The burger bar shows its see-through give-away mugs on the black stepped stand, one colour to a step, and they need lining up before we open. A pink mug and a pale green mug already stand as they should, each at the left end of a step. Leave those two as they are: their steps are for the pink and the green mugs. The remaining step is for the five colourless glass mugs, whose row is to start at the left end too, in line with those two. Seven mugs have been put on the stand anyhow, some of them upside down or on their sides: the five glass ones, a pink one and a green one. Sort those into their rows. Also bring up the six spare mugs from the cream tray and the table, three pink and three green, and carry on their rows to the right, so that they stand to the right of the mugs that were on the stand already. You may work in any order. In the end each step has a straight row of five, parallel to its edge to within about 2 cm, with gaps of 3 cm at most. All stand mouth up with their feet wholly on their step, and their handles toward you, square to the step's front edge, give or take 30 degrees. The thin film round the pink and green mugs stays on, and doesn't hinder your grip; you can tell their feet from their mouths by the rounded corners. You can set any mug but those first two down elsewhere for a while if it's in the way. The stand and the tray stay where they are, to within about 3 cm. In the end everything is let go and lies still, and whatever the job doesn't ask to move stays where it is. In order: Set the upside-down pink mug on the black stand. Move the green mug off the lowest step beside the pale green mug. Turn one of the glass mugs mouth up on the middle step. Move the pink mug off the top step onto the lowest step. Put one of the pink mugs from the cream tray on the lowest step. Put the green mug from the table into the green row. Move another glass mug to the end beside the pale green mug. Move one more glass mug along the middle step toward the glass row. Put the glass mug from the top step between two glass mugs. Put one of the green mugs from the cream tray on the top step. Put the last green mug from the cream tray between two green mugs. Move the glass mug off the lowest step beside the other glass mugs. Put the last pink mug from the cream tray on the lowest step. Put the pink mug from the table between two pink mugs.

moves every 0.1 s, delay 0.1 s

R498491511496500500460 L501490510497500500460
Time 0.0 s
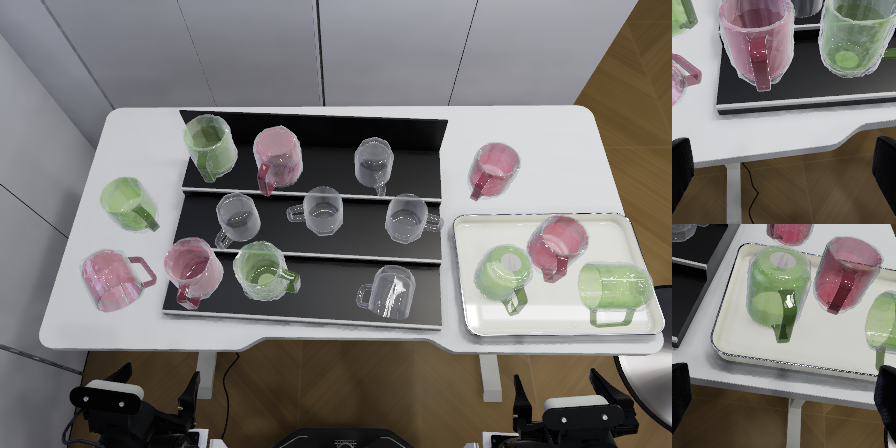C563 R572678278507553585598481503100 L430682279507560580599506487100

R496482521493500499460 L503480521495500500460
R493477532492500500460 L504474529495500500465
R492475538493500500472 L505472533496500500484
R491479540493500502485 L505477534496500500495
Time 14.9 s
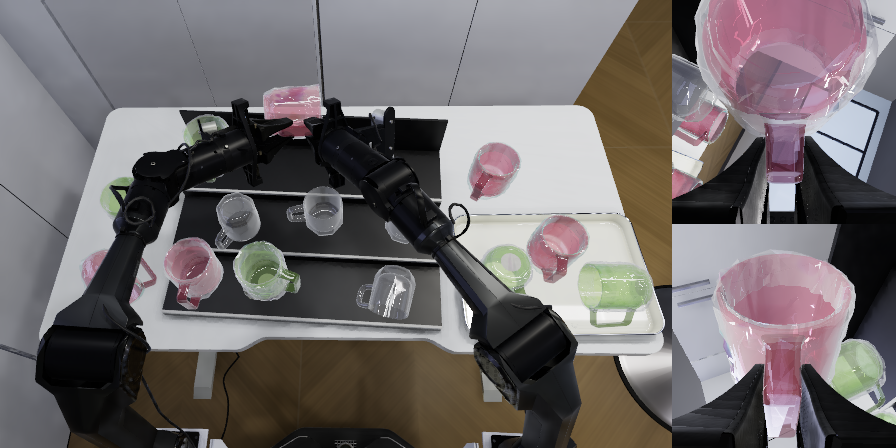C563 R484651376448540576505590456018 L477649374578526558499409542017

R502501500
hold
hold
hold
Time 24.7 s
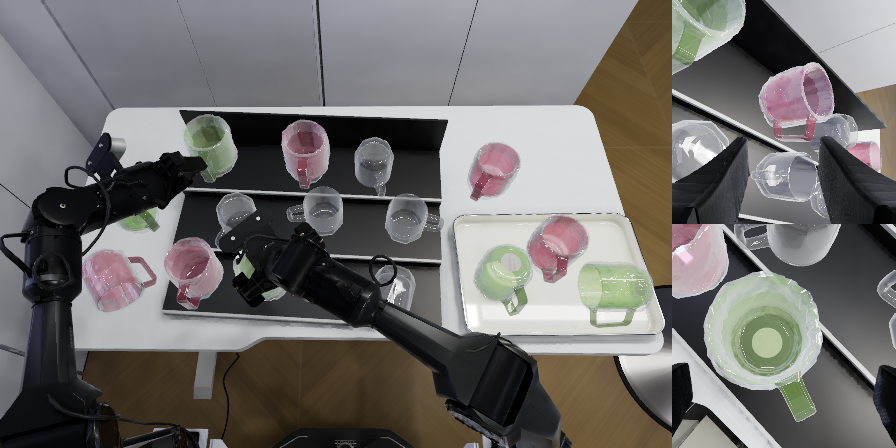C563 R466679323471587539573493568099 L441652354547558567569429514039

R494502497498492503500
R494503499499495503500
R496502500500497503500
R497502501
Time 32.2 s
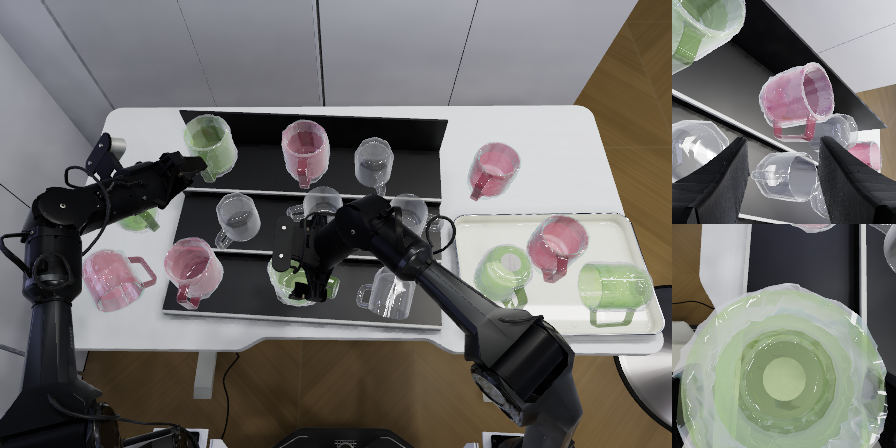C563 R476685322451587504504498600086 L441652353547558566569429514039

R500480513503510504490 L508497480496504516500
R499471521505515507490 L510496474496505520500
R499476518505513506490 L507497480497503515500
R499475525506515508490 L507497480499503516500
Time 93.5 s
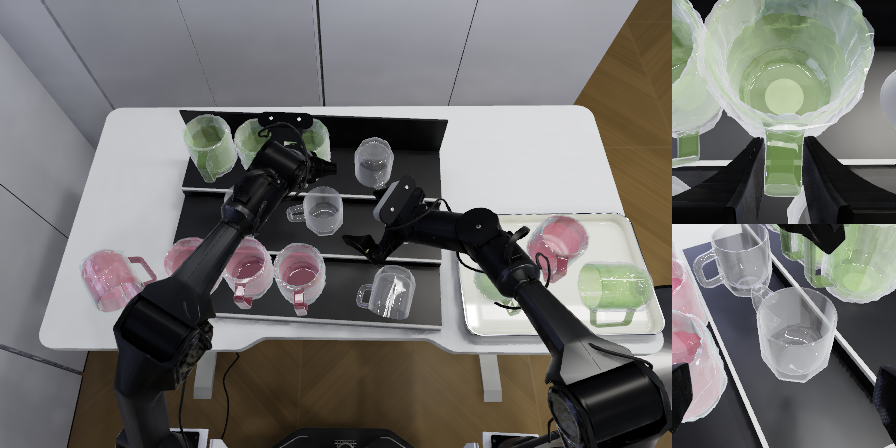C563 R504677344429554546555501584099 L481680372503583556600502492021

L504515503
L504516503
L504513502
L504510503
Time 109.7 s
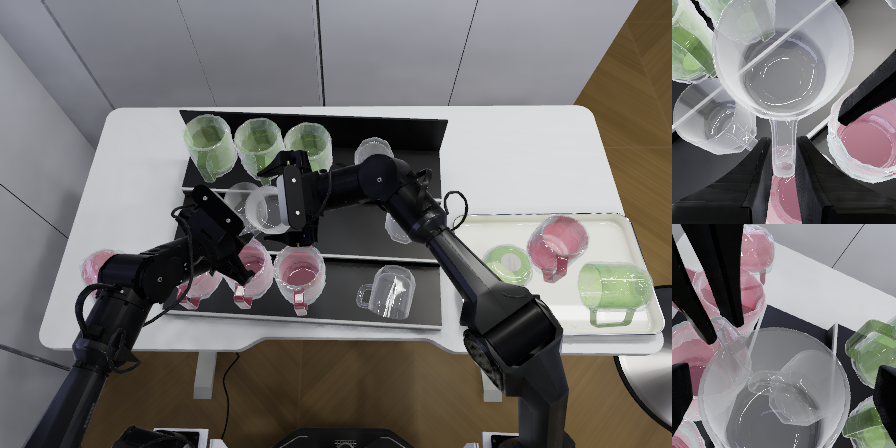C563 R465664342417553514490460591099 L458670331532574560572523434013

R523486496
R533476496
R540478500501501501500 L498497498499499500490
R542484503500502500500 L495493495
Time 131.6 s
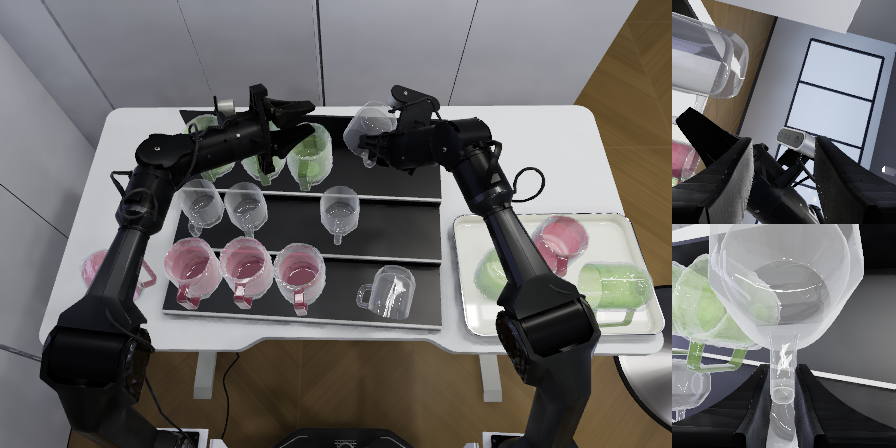C563 R510665371456577546588548505013 L487636368586519547506404528034

R488490497489502524490
R489492497488501524490
R490493498488501524490
R490493499488501524490
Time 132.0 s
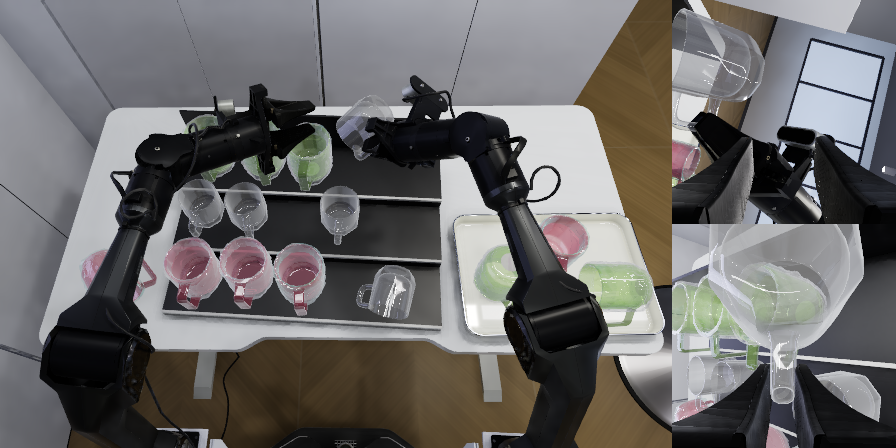C563 R508660371439567542572569496013 L487636368586519547506404528034

R491493500489501524490
R492492502490502524490
R492489504491502525490
R492486505492502525490
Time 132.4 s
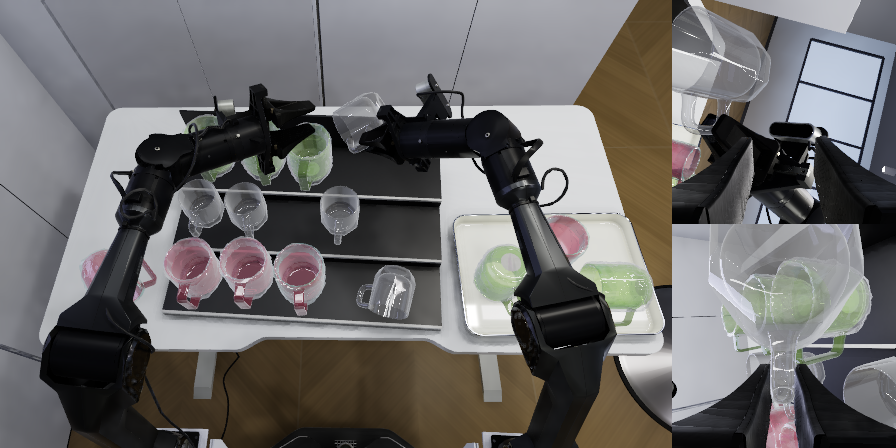C563 R506656372423551539549585484013 L487636368586519547506404528034

R491481505493503526490
R491480506493503526490
R492478506493503525490
R493475507494503525490
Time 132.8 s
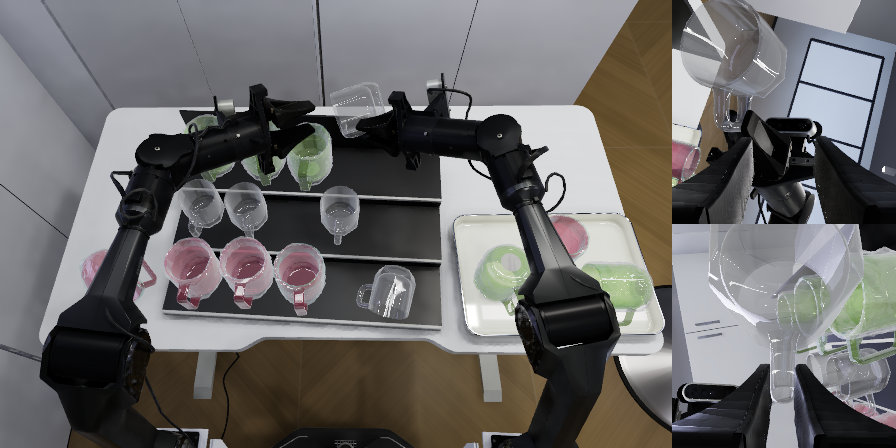C563 R504648374415532541524594476013 L487636368586519547506404528034

R495478506494503523490
R497482506495503521490
R498491504496501514490
R498496501498499508490
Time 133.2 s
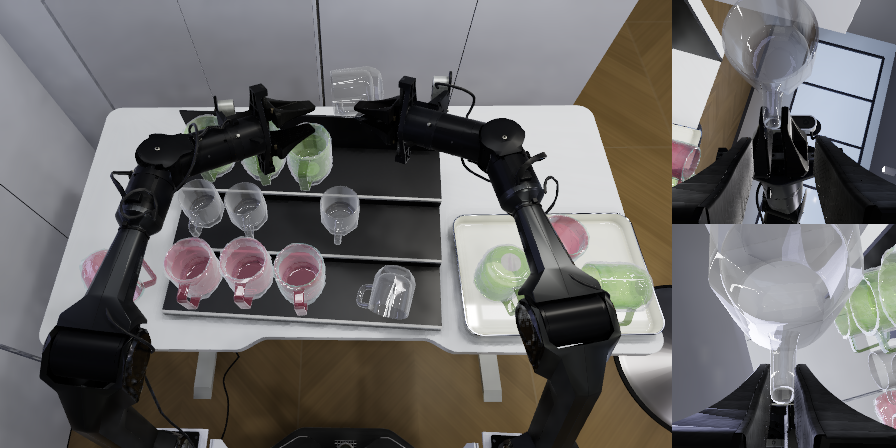C563 R504642377413517546504596471013 L487636368586519547506404528034

R498499498499498504490
R498501497500497503490
R498501497500497502490
R497501497500497502490
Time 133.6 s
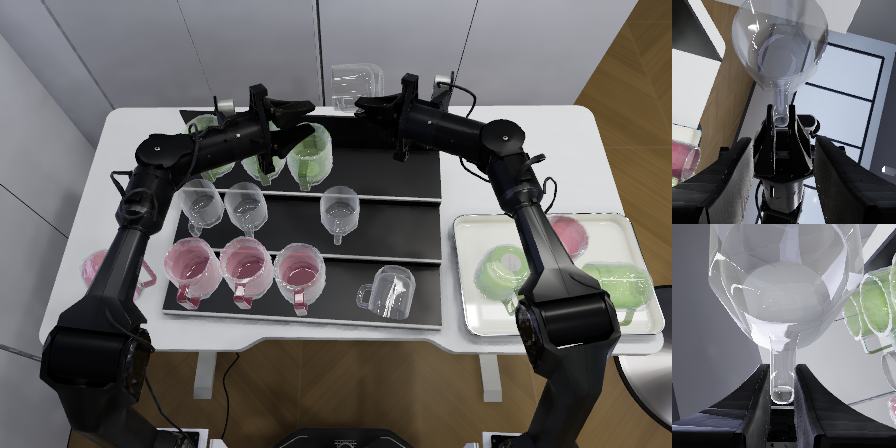C563 R504641377413515547500596471013 L487636368586519547506404528034

R498501498499498502490
R498502498
R498502498
R498502498
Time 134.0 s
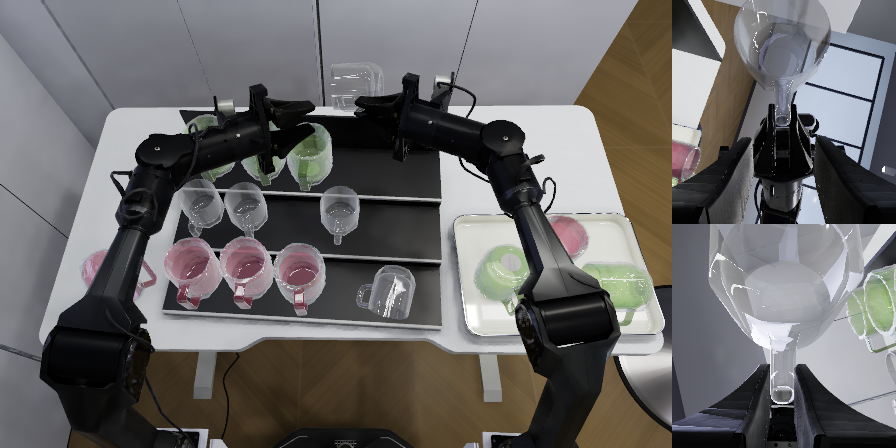C563 R504641378412513546499595470013 L487636368586519547506404528034

R499501498
hold
hold
hold
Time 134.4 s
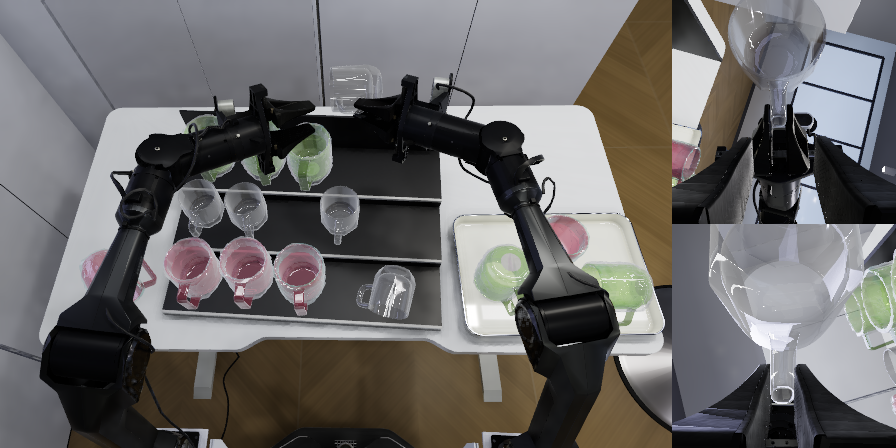C563 R504642377412514545499595470013 L487636368586519547506404528034

hold
L509503506
L517505511
L521506513
L519506513
L515505511
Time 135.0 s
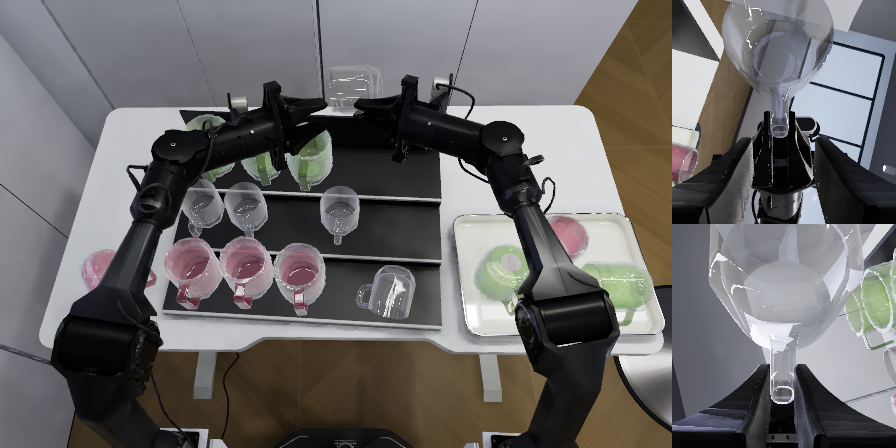C563 R504642377412514545499595470013 L492638371587519546506404528034

L512504509500500500500
L510504508
L508503507
L507503506
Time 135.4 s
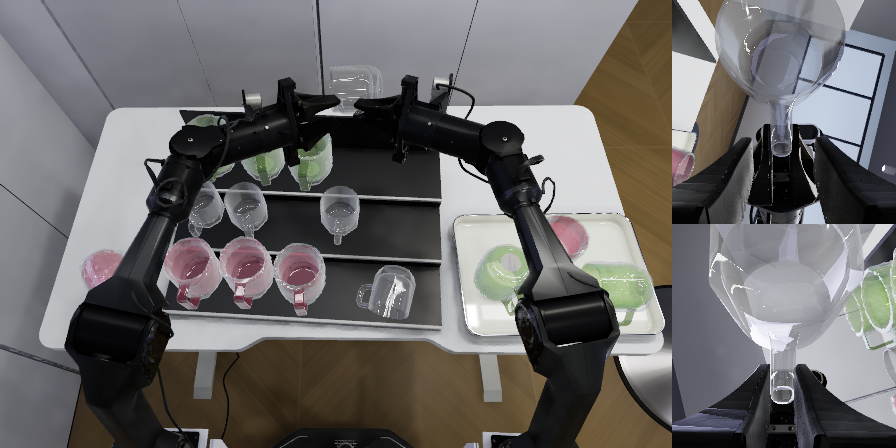C563 R504642377412514545499595470013 L497639373587518545505404529034

L506502505
L506502504
L506502504
L505502504
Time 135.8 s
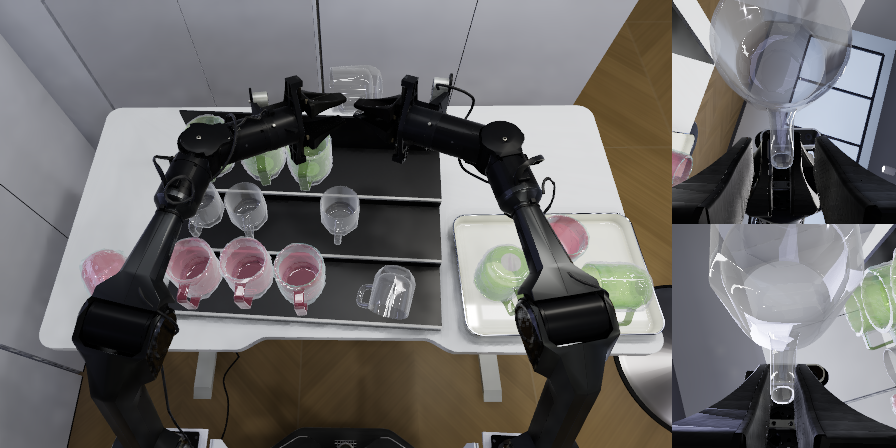C563 R504642377412514545499595470013 L499639375587518545505404529034

L505502504
L503501503500499501466
L502501502500499501466
L500501502500499501482
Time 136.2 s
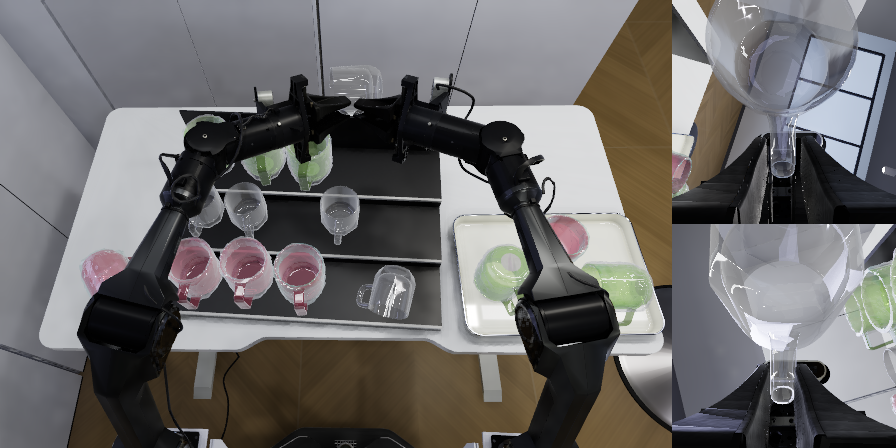C563 R504642377412514545499595470013 L501640376587518545505404529016

L500500502500499501488
L500500501500499501488
L500501501500499501488
hold
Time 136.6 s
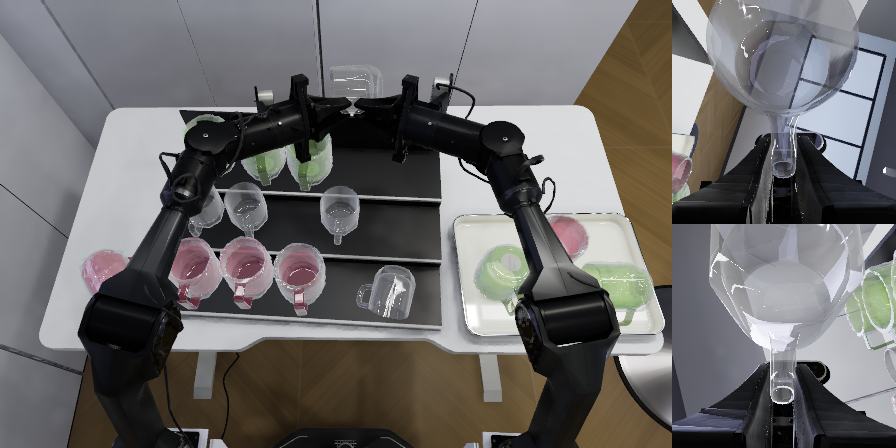C563 R504642377412513545499595470013 L501640376587519545505405529013

hold
R499499500501500500522
R499499500501500500522
R499499500500500500516
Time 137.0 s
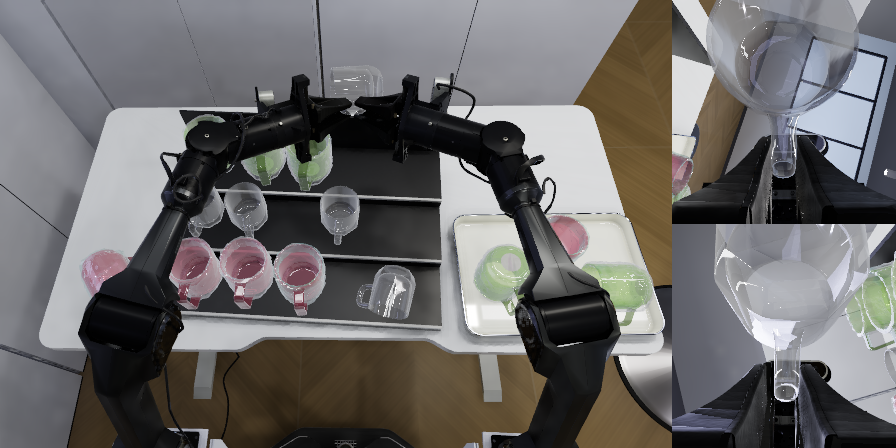C563 R504641377412513546499596471025 L501641376587520546506405530013

R500503501 L499495499
R500503501 L499495498
R500503501 L500495498
R500503501 L500496498
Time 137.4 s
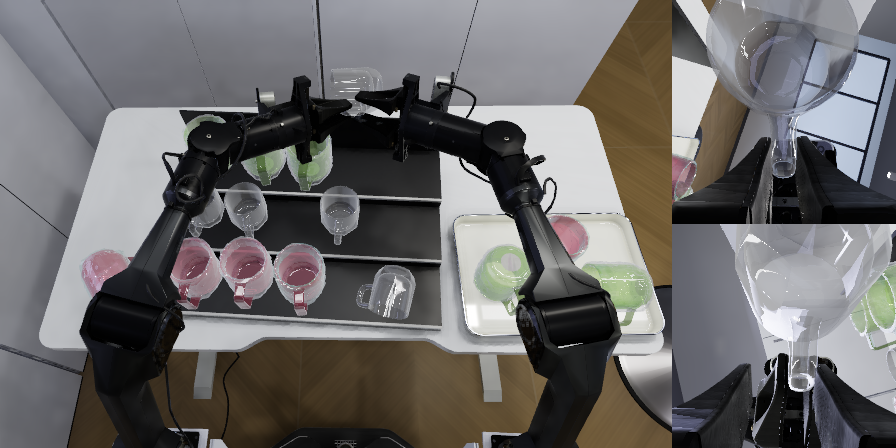C563 R504641377412513546499596471034 L501642376586521546507405530013

R500503501 L500496498
R500502500 L500496498
R505502498 L500496498
R509502497 L501496498
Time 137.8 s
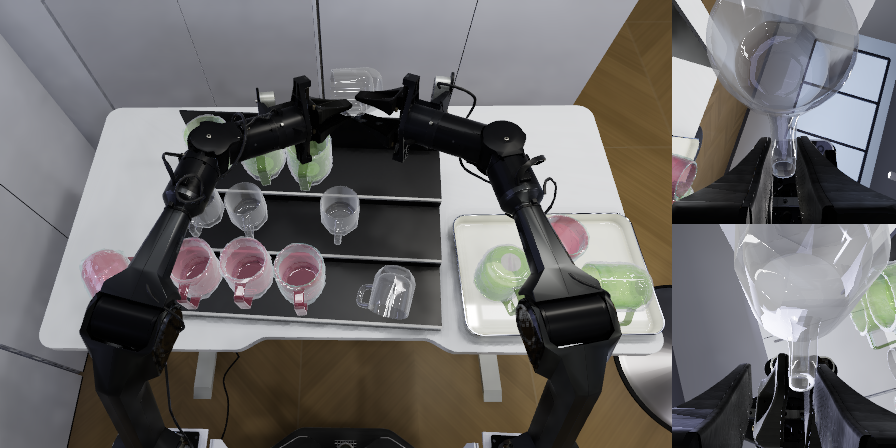C563 R504641377412513546498596470034 L501642376586521546507405530013

R520503492499500498500 L500497499
R531504488499501497500 L500497499
R539509487498503494500 L496495496
R541516487497505491500 L493493494501501500490
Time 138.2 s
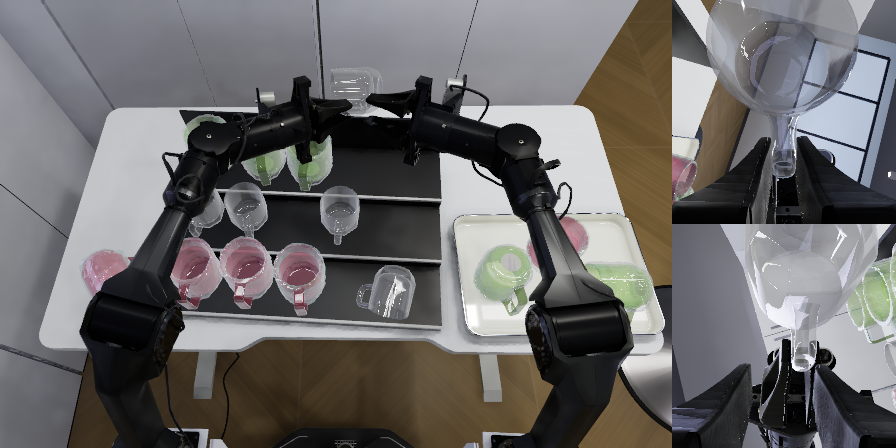C563 R510639374412513546499595470034 L501642376586521546507405530013

R540523487495506489500 L487486484501504506490
R539526487493507488500 L482481475501506512490
R539526486491507487540 L484487468501505518490
R539525486491508487540 L487494465501504522490
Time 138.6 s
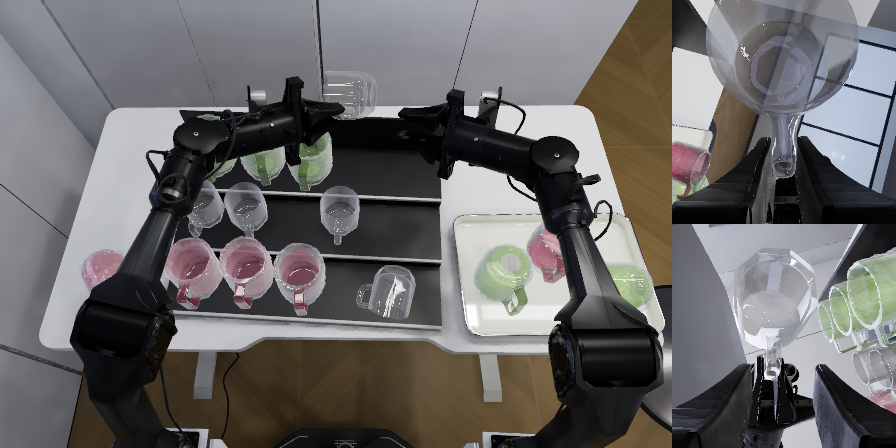C563 R522643369418524551507594466041 L497639371587527542515406529013

R540525485490508487540 L490505465502502524490
R540526485490508487531 L491513467502501524490
R540526485489509488518 L490519468503501524490
R540526485489510488505 L488523470503501524490
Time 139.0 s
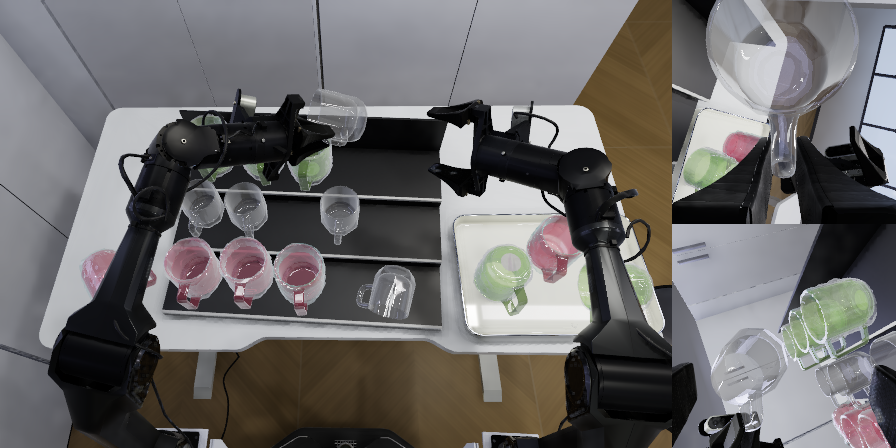C563 R535648364427540556516589457097 L494640359579547539541412524013

R541526485489510489500 L483525473503500525490
R541526485489510489500 L479525475504500525490
R541525484489510489500 L474525479505500524490
R541525483489511489500 L471525482506500523490
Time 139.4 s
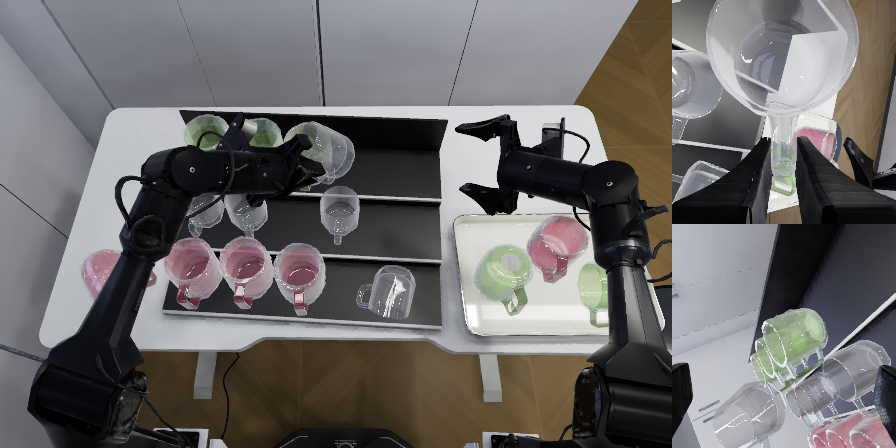C563 R547653358439553558521582447099 L489648347565566539564426519013

R541525483489511490500 L470528487505500524490
R541526483489511490500 L471530491504501524490
R541526482489511491500 L473533497503501525490
R541526481489511491500 L475536500501502525490
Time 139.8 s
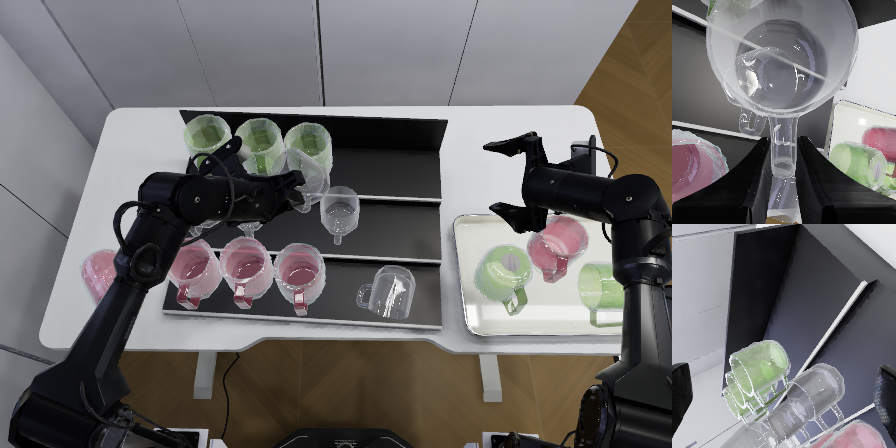C563 R561659352453566559523573436099 L480660340545580539584447514013

R541525481489511492500 L481539505500502525490
R540525480489510492500 L485540508500501525490
R540525480489510492500 L490542512500501525490
R540525479489510492500 L493543514500500524490
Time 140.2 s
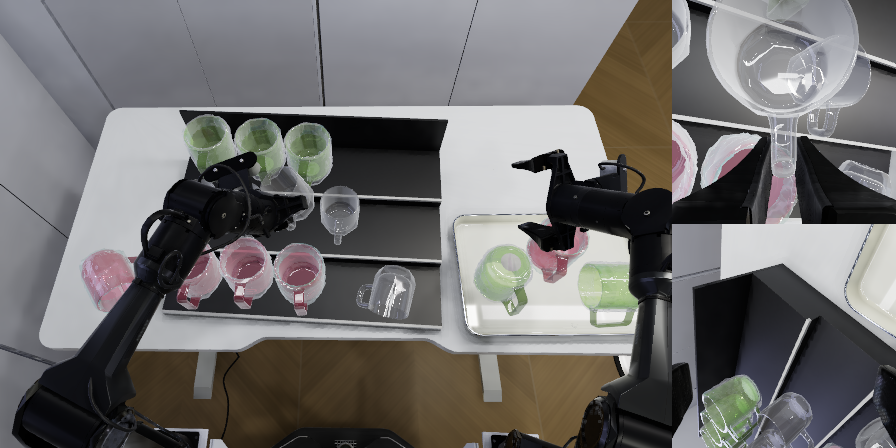C563 R571663347464574557521566428099 L476671339527589537594468509013

R540525479489510493500 L495538515501500521490
R540525478489510493500 L497532515501500518490
R539525478489510494500 L499525514502500514490
R539524478489510494500 L500521513503500511490
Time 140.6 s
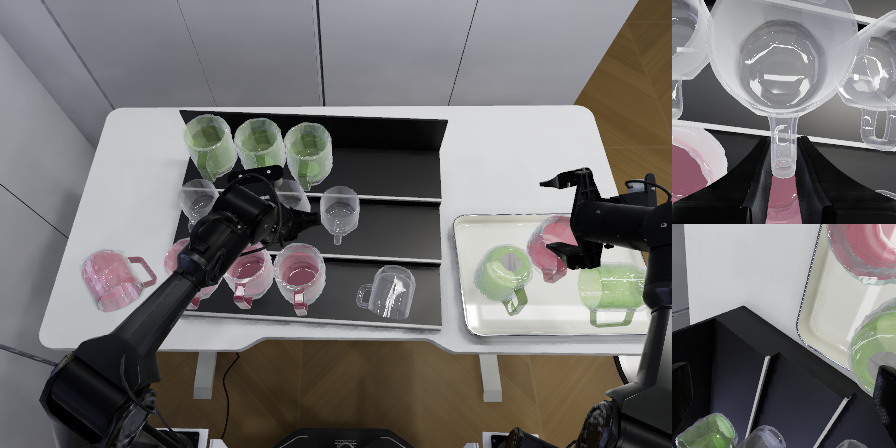C563 R584669341477582553518557420099 L475683341508593535599489506013

R539524478489509494500 L500517512504500509490
R539523478489509494500 L500515512504500507490
R540524478489509495500 L500513512504500506490
R540525478489509496500 L500512511503499505490
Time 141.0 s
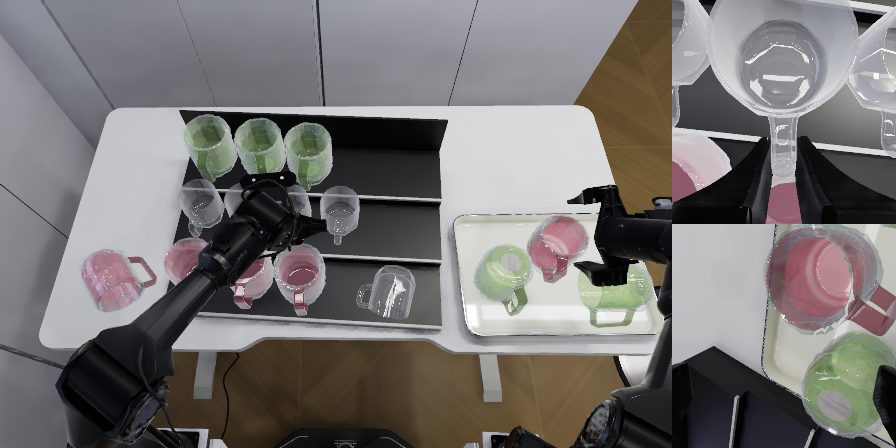C563 R596673335488587548513549414099 L476688342501593536600498504013

R540526478489508497500 L500511510503499504490
R539528478489507498500 L499511509503499503490
R537528478489506498500 L499511509503499502490
R535528479489505498500 L498512509503499502490
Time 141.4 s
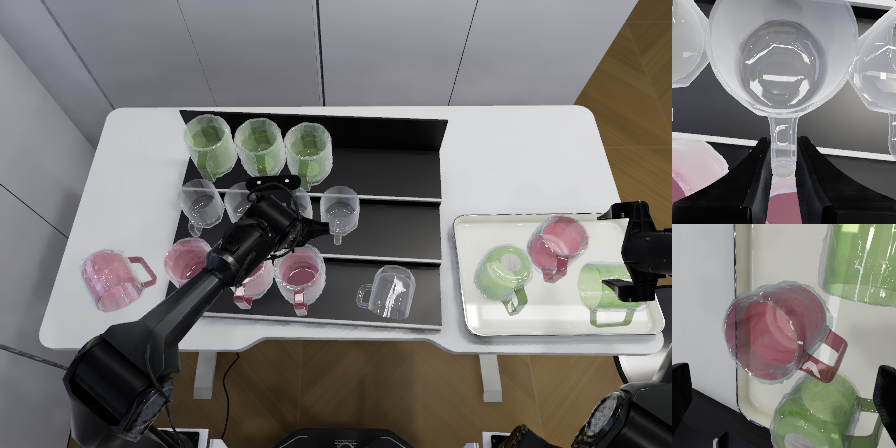C563 R608677329495591542506542409099 L476691342499593536600500504013

R530526481490504499500 L498509509503499502490
R527524482491503499500 L498506508503499502490
R522521485492503500500 L498504508503499502490
R519519487493502500500 L499503508503499502490
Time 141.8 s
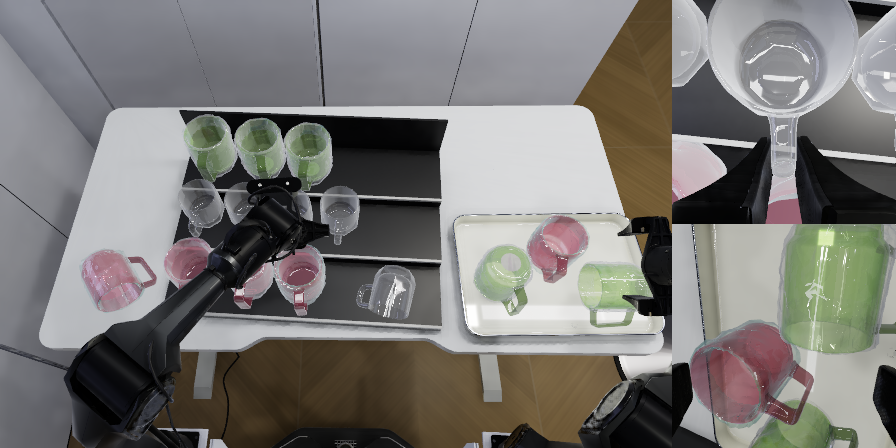C563 R618683323499594535502535406099 L476693342499593536600500504013

R515518489494502500500 L499503508503499502490
R514516490495501500500 L498504508503499502490
R512515491495501500500 L498503506
R511515492496501500500 L499502504
